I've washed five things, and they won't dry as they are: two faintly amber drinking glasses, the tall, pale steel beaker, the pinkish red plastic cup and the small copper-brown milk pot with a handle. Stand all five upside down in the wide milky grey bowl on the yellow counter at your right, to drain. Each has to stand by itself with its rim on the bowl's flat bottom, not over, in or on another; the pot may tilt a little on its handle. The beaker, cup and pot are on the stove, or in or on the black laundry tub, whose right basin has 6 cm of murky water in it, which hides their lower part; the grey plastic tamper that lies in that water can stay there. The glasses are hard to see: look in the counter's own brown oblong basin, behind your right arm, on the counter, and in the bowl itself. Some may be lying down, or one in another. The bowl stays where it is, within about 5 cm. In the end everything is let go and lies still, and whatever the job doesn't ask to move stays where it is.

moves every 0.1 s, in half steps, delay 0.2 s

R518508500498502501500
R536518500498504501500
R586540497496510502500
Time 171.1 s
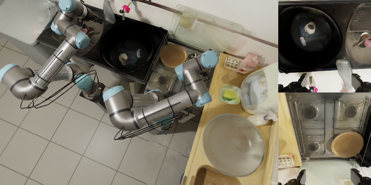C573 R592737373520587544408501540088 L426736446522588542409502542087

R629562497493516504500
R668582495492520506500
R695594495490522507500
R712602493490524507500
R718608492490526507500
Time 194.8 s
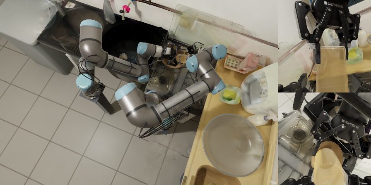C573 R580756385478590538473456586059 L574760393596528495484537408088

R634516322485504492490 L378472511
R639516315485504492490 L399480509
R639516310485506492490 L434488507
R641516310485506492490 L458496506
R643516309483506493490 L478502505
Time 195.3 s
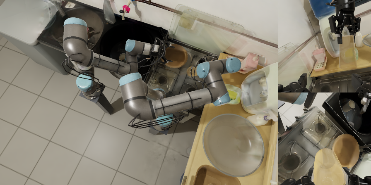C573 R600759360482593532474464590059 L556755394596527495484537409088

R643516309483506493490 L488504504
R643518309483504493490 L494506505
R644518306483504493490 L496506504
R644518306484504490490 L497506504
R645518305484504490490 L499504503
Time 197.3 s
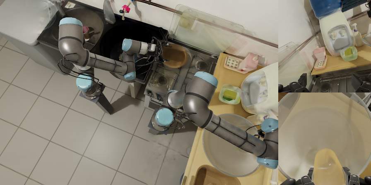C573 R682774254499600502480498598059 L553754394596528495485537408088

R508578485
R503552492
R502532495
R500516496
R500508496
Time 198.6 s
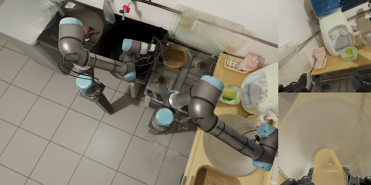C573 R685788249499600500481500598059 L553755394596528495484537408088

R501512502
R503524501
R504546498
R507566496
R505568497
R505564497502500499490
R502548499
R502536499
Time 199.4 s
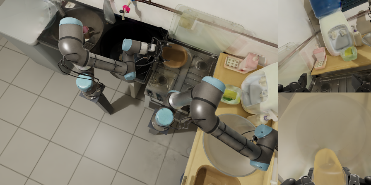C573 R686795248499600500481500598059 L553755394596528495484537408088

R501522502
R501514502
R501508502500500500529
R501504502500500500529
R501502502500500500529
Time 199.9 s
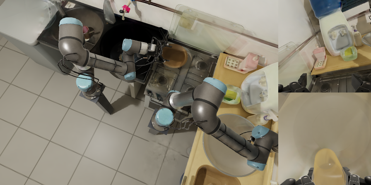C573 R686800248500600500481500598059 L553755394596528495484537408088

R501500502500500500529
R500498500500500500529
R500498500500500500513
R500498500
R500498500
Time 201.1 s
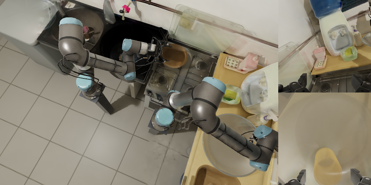C573 R686791248499600501481499598087 L553755394596528495484537408088

R391376400509494491500
R367400375512494489500
R351420360514492488500
R346454352514492488500
R348482346516492487500
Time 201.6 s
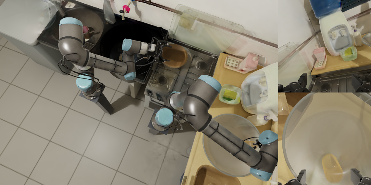C573 R672772235503600505478496597087 L553755394596528495484537408088

R353520343516492487500
R360550340516492487500
R367582339516492487500
R372602336516492487500
R376620334516492487500
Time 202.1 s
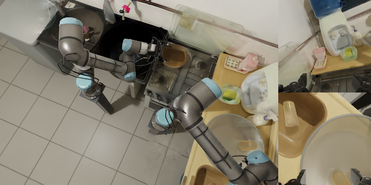C573 R653772214508599513474489596087 L553755394596528495484537408088

R377628333514492488500
R379632333514492488500
R379634333514492488500
R380636334516492487500
R379634333516492487500
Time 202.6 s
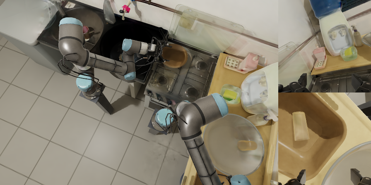C573 R633791187514597522469483593088 L553755394596528495484537408088

R384634337515492486500
R386636342513492487500
R411642377512492489500
R432646411509494491500
R463640454506496495500
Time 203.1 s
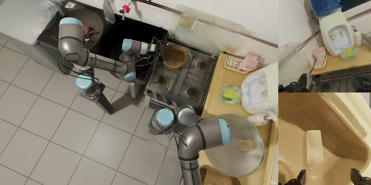C573 R617810165518594530464478591088 L553755394596528495484537408088

R487630487
R498604505
R505582513
R504554512
R505532509
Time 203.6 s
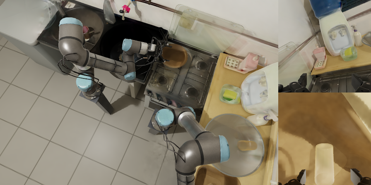C573 R612829158520592534461476589088 L553755394596528495484537408088

R503518505
R502510504
R501504502
hold
hold
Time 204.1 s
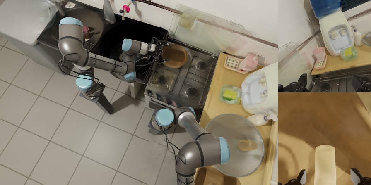C573 R612835159520592534461476589088 L553755394596528495484537408088

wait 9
R502508499
R504516498499500503500
R508538507
R513562516
R517580525
R518588531
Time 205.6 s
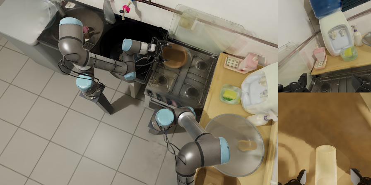C573 R613836159520592533461476589088 L553755394596528495484537408088

R517584529
R514576529
R514568527
R513560525
R511550521
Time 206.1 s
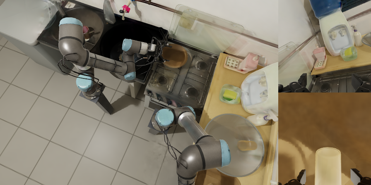C573 R615847162519592533461476589088 L553755394596528495484537408088

R509540518
R506530512500500500460
R505520509500500500460
R502514508500500500460
R502510508
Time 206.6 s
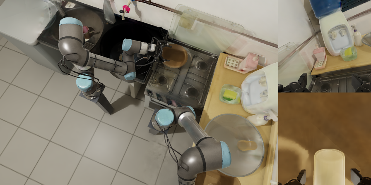C573 R616853164519592533461476589088 L553755394596528495484537408088

R501508506500500500460
R501508506500500500460
R499502507501500502460
R499502507501500502460
R499492507503500501460
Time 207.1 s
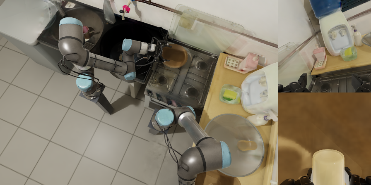C573 R617854165519593532461477589061 L553755394596528495484537408088

R498482505
R497456504
R500428500
R500418496
R500418496
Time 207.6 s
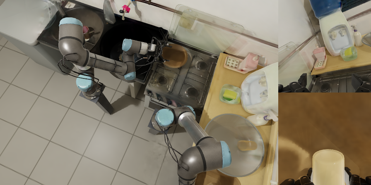C573 R616852166519592534462475589061 L553755394596528495484537408088

R500438496
R500456496
R501472497
R499484498
R499490498
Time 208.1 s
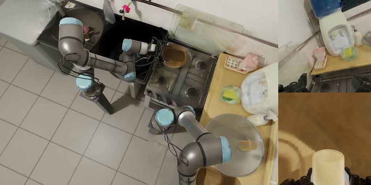C573 R616843166519592534462475589061 L553755394596528495484537408088

R499492498
R499494498
R499496498
hold
hold
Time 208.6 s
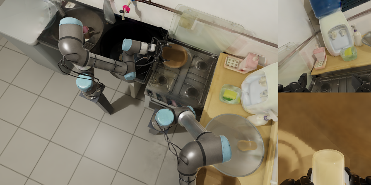C573 R616842166519592534461476589061 L553755394596528495484537408088

hold
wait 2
R500484500 L484506513502498504460
R500468500 L467512523501496506460
R505422506504506503490 L424526554505488515460
R511382512508512503490 L386538580507484523490
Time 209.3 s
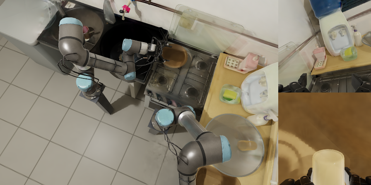C573 R616841165519592533462476589061 L552755395596529495484537409088

R530344536523536511490 L351550605511478530460
R550318560538556517490 L326558622513474534474
R567304578549576522490 L313562631515474537489
R576294592557588525490 L305566637513472538491
R582292600562594529490 L301566639514472540494
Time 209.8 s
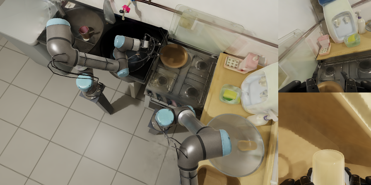C573 R620820170521589540478465591061 L533761409591541507488540409045

R584292603565596530490 L299568638514472540500
R587304604567596531490 L298568636513472538500
R587314604569596534490 L298570636511472539500
R586336602571594538490 L297572635510474538500
R586354602572592540490 L298574632508474538500
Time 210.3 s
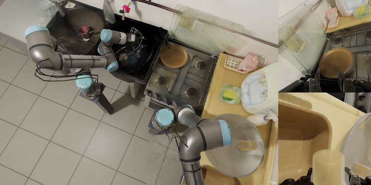C573 R632790184532577554527437573061 L504771430579558523493545411039

R586378602575588542490 L296578628506476538500
R587398601577586546490 L297580626503478537500
R586424600581584549490 L295584622502478535500
R586444600584580551490 L296586619499480534500
R586472602588578554490 L298588618497480533500
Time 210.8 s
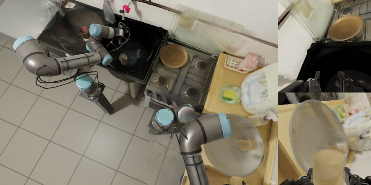C573 R645770199546563563566429524061 L473782450562570534496547412039

R586492602592574554490 L299590616496480531500
R585508601593572556490 L298592614493482530500
R585518601595572555490 L297596612491482531500
R583530597592568554490 L298598609489484530500
R579540594589566551490 L297602608488484529500
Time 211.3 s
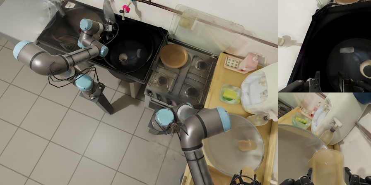C573 R657767212556548568581449470061 L446794466547579539497545411039

R567564578575554542490 L298604605485484528500
R554584567563544535490 L297608603484484526500
R537600546544530525490 L297610599481484525500
R524608530529520517490 L297612599480486523500
R514594520518512509490 L296614597479486524500
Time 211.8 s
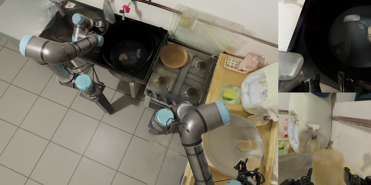C573 R668775225567535566572490431061 L416809483531588536498539408039

R508580512509506504490 L296616597479486524500
R504556507505502502490 L296616597479486524500
R501536506 L295616595479486524500
R500522504 L301618594478486522500
R500512504 L305620592478486522500
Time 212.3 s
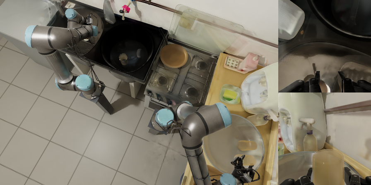C573 R670787227570532564568500426061 L383828499516595528501528404039

R500508504 L336630583482488518500
R502506504 L366640572486492516500
R502504504 L410638557490494512500
R501504502 L445636541495496507500
L470610529
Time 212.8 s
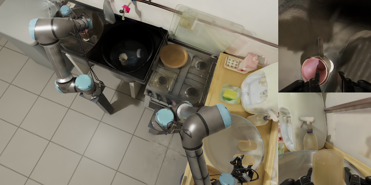C573 R670789228570532564568501426061 L358846512505598519505519402039

L486586521
L493558513
L496534506
L497520504
L498510501
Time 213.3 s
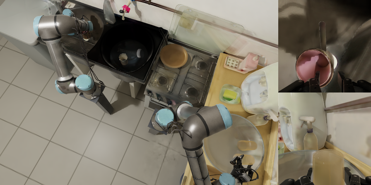C573 R670789228570532564568501426061 L355860516503598519505518402039

L498506501
L498504501
hold
hold
hold
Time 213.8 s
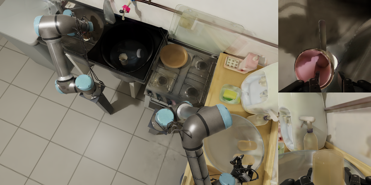C573 R670789228570532564568501426061 L355861516503598519505518402039

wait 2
R500512500 L502502499497500499500
R500524500 L503506501496500500500
R497548499499500503490 L506514499491500500500
R497570499 L509522500489500501500
R497572499 L512526501487502500500
R498568501 L513528503487502500500
R498554501 L512524501489502501500
